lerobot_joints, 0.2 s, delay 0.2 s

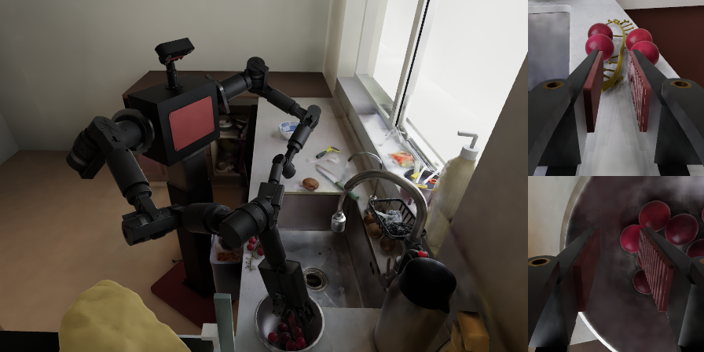R joints -35 62 114 -56 14 98 84, 766 -423 58, 34 -2 -94, -94 -1 -34, 30. L joints 23 70 -1 -83 44 20 -121, 467 -166 19, 36 -89 -29, -93 -37 1, 19. Camera 929 -826 824, -46 68 -57, 83 56 0
{"right_j1.pos": -35.1, "right_j2.pos": 62.4, "right_j3.pos": 113.9, "right_j4.pos": -56.3, "right_j5.pos": 13.8, "right_j6.pos": 98.3, "right_j7.pos": 84.0, "right_grip.pos": 36, "left_j1.pos": 23.5, "left_j2.pos": 69.6, "left_j3.pos": -1.1, "left_j4.pos": -82.8, "left_j5.pos": 44.1, "left_j6.pos": 19.9, "left_j7.pos": -121.1, "left_grip.pos": 23}

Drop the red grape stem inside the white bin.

{"right_j1.pos": -34.0, "right_j2.pos": 62.2, "right_j3.pos": 113.8, "right_j4.pos": -57.6, "right_j5.pos": 14.0, "right_j6.pos": 101.1, "right_j7.pos": 83.3, "right_grip.pos": 39, "left_j1.pos": 25.0, "left_j2.pos": 68.5, "left_j3.pos": -2.5, "left_j4.pos": -82.8, "left_j5.pos": 46.7, "left_j6.pos": 18.8, "left_j7.pos": -121.8, "left_grip.pos": 28}
